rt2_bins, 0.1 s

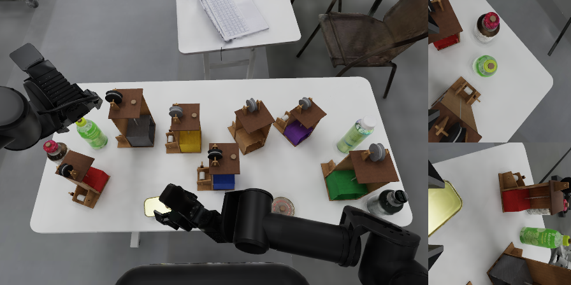R 331 142 100, 41 70 -59, 86 -51 0, 66. L 509 338 283, 27 26 -93, 70 -71 0, 85. Camera 147 -11 875, 43 2 -90, 0 -100 -2

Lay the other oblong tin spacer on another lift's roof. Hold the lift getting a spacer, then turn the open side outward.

0 128 128 128 128 128 128 92 122 131 124 129 126 113 53
